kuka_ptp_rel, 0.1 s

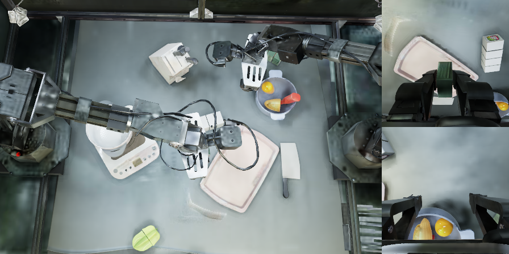R joints -32 9 20 5 56 -26, 188 -136 80, -1 9 -100, 99 -13 -2, 63. L joints -8 16 0 5 60 -19, -50 -3 140, 3 -26 -97, 99 14 0, 19. Camera -262 26 1064, 29 0 -96, 2 -100 1

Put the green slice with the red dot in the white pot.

R: PTP_REL {A1 1.65, A2 0.18, A3 -0.25, A4 0.28, A5 -0.32, A6 -0.72}
R: GRIP(63.4)
L: PTP_REL {A1 0.30, A2 -2.27, A3 3.18, A4 0.19, A5 -0.85, A6 -0.63}
L: GRIP(5.3)
